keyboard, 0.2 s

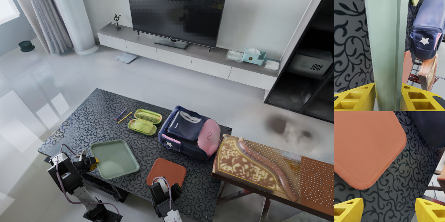R 35 1065 351, 33 70 64, 72 -62 31, 52. L -433 1088 518, 77 50 39, 42 -87 27, 22. Camera 1214, 0 75 66, 100 0 0

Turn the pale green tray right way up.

R> a17 f16 w3 i1 q4 l4 x6 L> a7 f16 s4 k2 j4 x22
